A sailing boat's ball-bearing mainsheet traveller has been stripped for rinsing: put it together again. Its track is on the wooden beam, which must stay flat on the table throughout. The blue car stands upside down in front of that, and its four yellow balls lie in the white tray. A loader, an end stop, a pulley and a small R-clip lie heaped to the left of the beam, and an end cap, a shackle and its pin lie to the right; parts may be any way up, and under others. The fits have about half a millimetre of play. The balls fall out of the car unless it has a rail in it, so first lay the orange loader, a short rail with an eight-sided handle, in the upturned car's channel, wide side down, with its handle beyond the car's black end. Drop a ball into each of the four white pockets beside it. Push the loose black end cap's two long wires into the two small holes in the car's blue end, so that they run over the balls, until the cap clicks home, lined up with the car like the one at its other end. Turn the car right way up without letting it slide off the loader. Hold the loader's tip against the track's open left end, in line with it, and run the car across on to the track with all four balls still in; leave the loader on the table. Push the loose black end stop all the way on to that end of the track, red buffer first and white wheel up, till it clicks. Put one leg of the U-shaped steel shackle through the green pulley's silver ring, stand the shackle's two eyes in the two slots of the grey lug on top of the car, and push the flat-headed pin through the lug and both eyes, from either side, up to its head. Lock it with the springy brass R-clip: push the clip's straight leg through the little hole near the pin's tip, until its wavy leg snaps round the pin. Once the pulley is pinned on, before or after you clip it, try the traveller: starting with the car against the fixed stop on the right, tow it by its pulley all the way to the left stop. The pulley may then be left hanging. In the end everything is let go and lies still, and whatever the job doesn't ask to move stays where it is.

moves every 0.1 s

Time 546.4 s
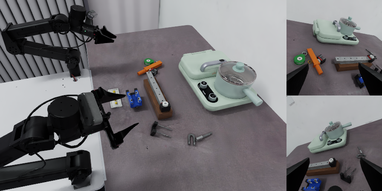C546 R492609340584517551540544420088 L467618456595530488498469405088

R507501501497500506500 L509506503501499507500
R513501502493501511500 L518511506503499515500
R525505505487501519495 L530519511505497526489
R533508506483502523495 L538524514507497532489
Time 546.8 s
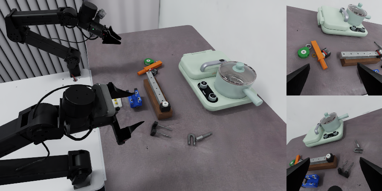C546 R496609342580532550535543416087 L473622458588547490505471404084

R541517508479501526493 L542529516508497536486
R543522510477499527495 L542530517508497538492
R544532512476498527494 L540529516507497538489
R543538514475497527500 L537530516507496538493
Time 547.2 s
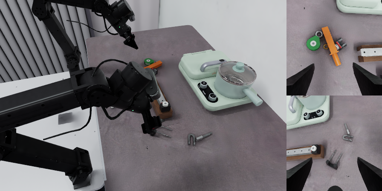C546 R514618347558574534521526406078 L493633465551586501522488403066

R539547515474495526494 L527526513506497532492
R537552515474494525500 L519520510505498526495
R527547511479494521500 L507510505503499515500
R519539507483495516500 L500506502501499507500
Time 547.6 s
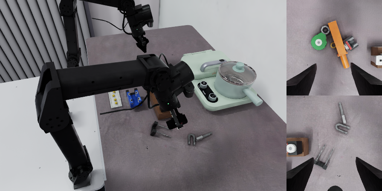C546 R527636352530595512524505403073 L500639468526596506526499403060

R509520502490497508500 L497502500
R503508500495499503500
hold
hold
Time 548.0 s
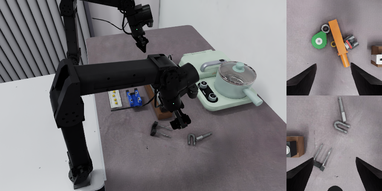C546 R528639353525596507525501403073 L500639468525597506527499404060

R501501499
R501501499
R501502499
hold
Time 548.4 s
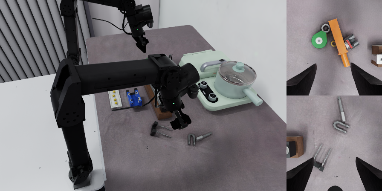C546 R529639353525597507525500403073 L499639468525597506527500404060

hold
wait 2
L506506500503497495500
L512513501505494489500
L521523502508489481489
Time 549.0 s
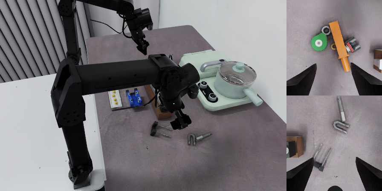C546 R529640353525597506525500403073 L501643468531594512531502405058

L529527504511486474489
L534529504513484471486
L536527505513483470491
L531520505510485474491
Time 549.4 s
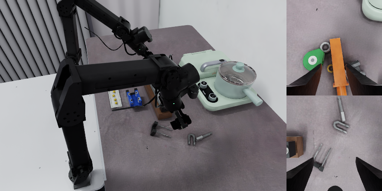C546 R529640353525597506525500403073 L511657469553578533548505412041

L524515505508488478495
L515504504504493486500
L507499503502496493500
L502496502501498497500
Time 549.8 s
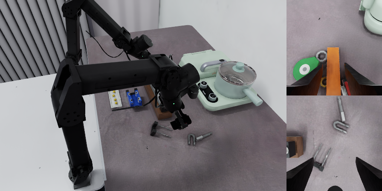C546 R529640353525597506525500403073 L516660470561568541555502417038

L500498502
hold
hold
hold
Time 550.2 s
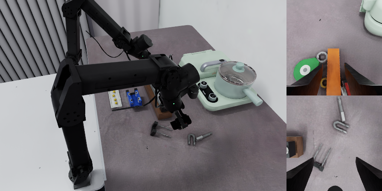C546 R529640353525597506525500403073 L516659470561567542556502417038

hold
hold
L506505505
L513511510
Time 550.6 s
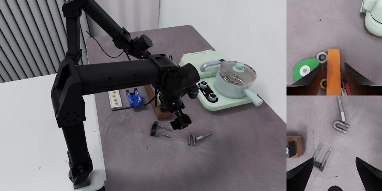C546 R529640353525597506525500403073 L517660471561567543556502417038

L515513511
L515512508
L512509504
L510507503
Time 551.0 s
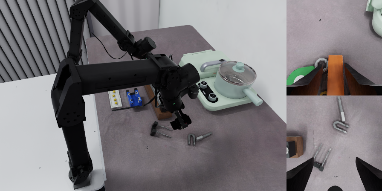C546 R529640353525597506525500403073 L521665474561567543557502418038

L506503501
L504501499
L503501498500502500476
L502501498500502500476
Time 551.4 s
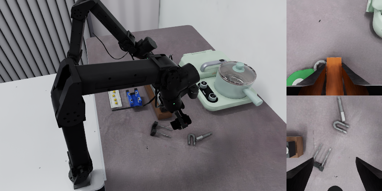C546 R529640353525597506525500403073 L522665475561566543557502418027

L502501499499502500486
L502501499499501501488
L501501499500501501488
L500501499500501501488
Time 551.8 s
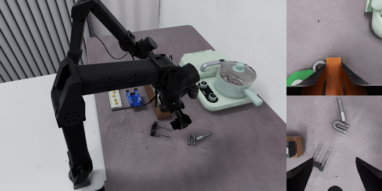C546 R529640353525597506525500403073 L523665475561567542556502417026

L499493499
L499485500
L495478499494497504490
L493474497488495507490
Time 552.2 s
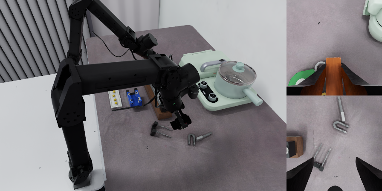C546 R529640353525597506525500403073 L522660474559570540556500417026

L484482495479491514490
L476492493473488519490
L470500491469486523490
L467503489466486525490
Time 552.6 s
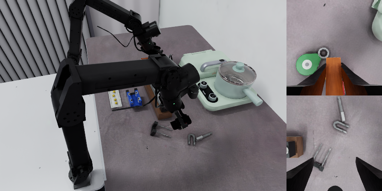C546 R529640353525597506525500403073 L516655472538591519568487428026

L467505487465486526490
L467505487465485527490
L467508485465486527490
L466510485465486526490
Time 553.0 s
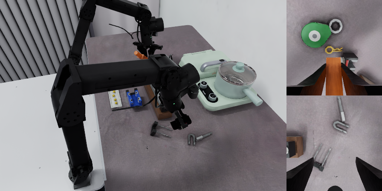C546 R529640353525597506525500403073 L508656469511598487582483446026

L468511485465486526490
L470511485465486525490
L473511485468488523490
L475510486471489521490
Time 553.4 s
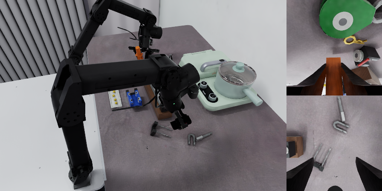C546 R529640353525597506525500403073 L498663465489582444595492469026

L482508489480493515490
L486507491486496511490
L492505493492498506490
L494504494495499504490
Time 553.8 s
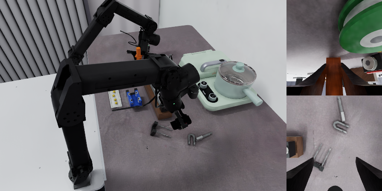C546 R529640353525597506525500403073 L496666463485572433597497474026

L495501497498499503490
L495501498
L495501499
L495501499
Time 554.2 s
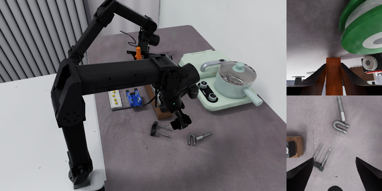C546 R529640353525597506525500403073 L495666463486571431597496476026

L495501499
L495501499
L496500500
L496500500
L496500500
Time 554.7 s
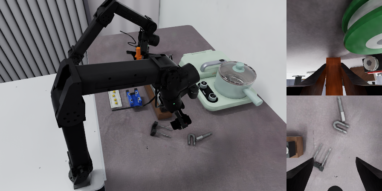C546 R529640353525597506525500403073 L495666462485571431597497476026

L498500500
hold
hold
hold
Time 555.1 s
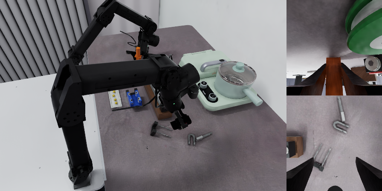C546 R529640353525597506525500403073 L495666462484570431597498476026

hold
L500500500500500500514
L500500500500500499514
L502494505500500499511
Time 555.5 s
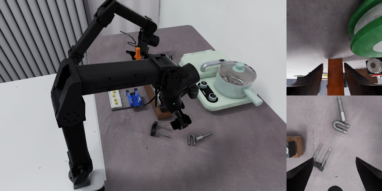C546 R529640353525597506525500403073 L494667463483571432597500475038

L504487509
L505474514499500496500
L504465516500500493500
L503451509500501485500
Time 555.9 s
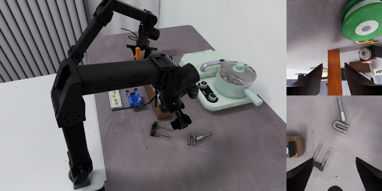C546 R529640353525597506525500403073 L496658468487573433597494475038

L502440503501501478500
L502434499501500473500
L503435497500500472500
L504435498501501472500
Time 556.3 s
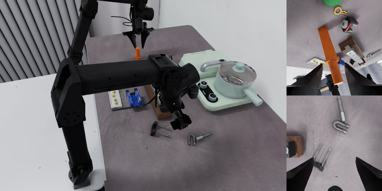C546 R529640353525597506525500403073 L495634469509576436591467474038

L505434498502501471500
L504435497502502472500
L503436497502503472500
L501456494507508478500
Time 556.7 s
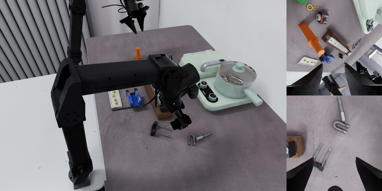C546 R529640353525597506525500403073 L495613469531573439576443470038

L499473491512512483500
L497492490518517489500
L495500492521520492500
L493508494524522495500
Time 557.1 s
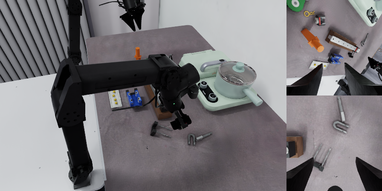C546 R529640353525597506525500403073 L493611465526582450562446444038

L491513495525524496500
L491516496527526498500
L493518497528527499500
L494517500529528500500
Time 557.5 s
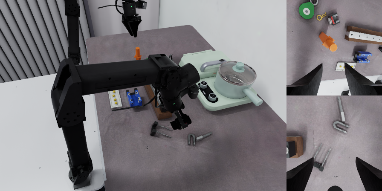C546 R529640353525597506525500403073 L488618463511596474540472413038

L494514502529529500500
L495509505529531501500
L497506505528531502500
L498502506528531503500
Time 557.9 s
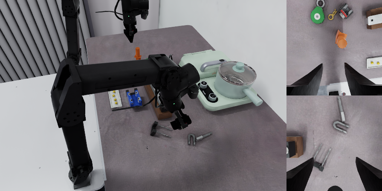C546 R529640353525597506525500403073 L484623465501600508503508400038

L499498506528531503500
L502493506529532503500
L504489505529532504500
L506485503529531504500
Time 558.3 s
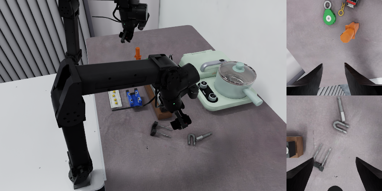C546 R529640353525597506525500403073 L484621467504590544463542417038

L507482501529530505500
L509479496530529505500
L509477493530528506500
L510477489529526506500
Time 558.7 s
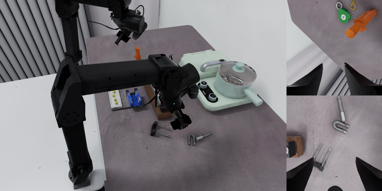C546 R529640353525597506525500403073 L487614465520568570435563457038

L509478488529525507500
L509482487527524508500
L509486486525523510500
L508494485522520512500
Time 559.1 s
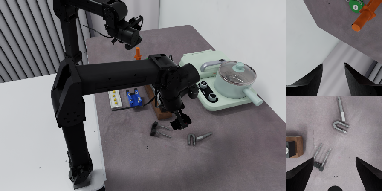C546 R529640353525597506525500403073 L490608460536545582420561502038

L507500485520518514500
L504520490514513520500
L502536494509508526500
L501552497504503531500
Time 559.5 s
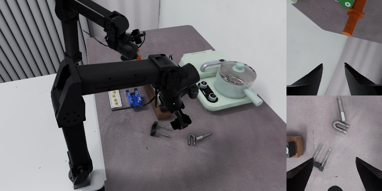C546 R529640353525597506525500403073 L492616456537540584409534524038

L499561499501501534500
L498553500500500529500
L498541499499500523500
L498521498498500512500
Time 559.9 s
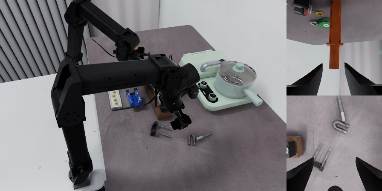C546 R529640353525597506525500403073 L492633457523547585403502525038

L498509499498500505500
L498502499
L498501499
hold
hold
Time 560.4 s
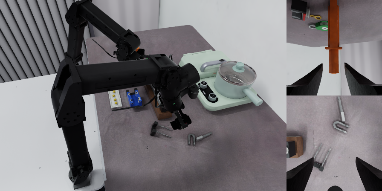C546 R529640353525597506525500403073 L492634457522548585403500525038

hold
hold
hold
hold
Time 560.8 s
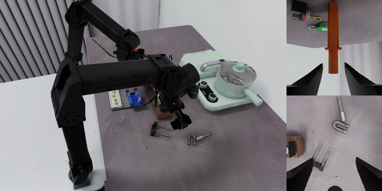C546 R529640353525597506525500403073 L492634456522549584403500525038

hold
L502504506
L504508513501501499500
L506509515
L507507513
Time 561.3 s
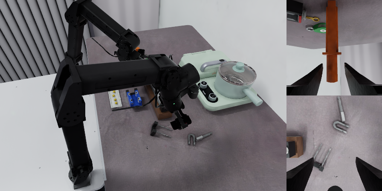C546 R529640353525597506525500403073 L492638460522549584403500525038

L506505509
L504503508
L503501505
L503499502
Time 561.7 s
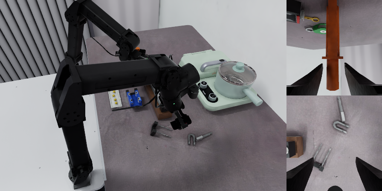C546 R529640353525597506525500403073 L493639463522549584403500525038

L502498501501500499470
L501498501502500500470
L502498501502500500481
L502498501501500499490
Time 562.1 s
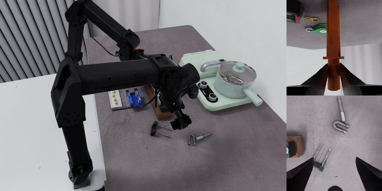C546 R529640353525597506525500403073 L493639463522549584403499526020

L501498501501500499490
L501498500501500499490
L501491500
L501484500
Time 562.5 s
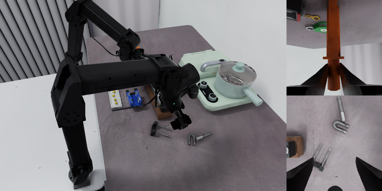C546 R529640353525597506525500403073 L494638463522549585403500525020

L499479495496499500490
L496476490491498500490
L493481481480494500490
L490487473472492500490
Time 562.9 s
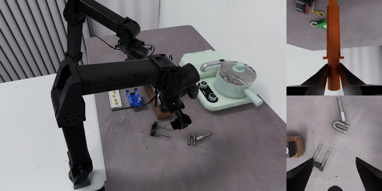C546 R529640353525597506525500403073 L494629459520560577402506521020

L488493468465489501490
L488496465462488501490
L489501462461488501490
L489505460461488502490
